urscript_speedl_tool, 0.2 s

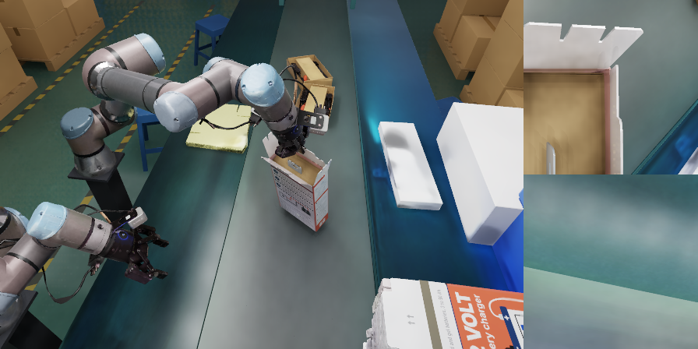R -247 799 477, 70 71 11, -16 0 99, 88. L 107 611 705, 36 86 36, 60 -51 62, 3. Camera 961, 0 71 70, 100 0 0

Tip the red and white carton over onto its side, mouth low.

speedl(in_tool([0.000, 0.000, 0.000, 0.00, 0.00, 0.00]), a=5) # right
rq_move(1) # right
speedl(in_tool([-0.042, 0.011, 0.015, -0.13, -0.14, 0.24]), a=5) # left
rq_move(255) # left
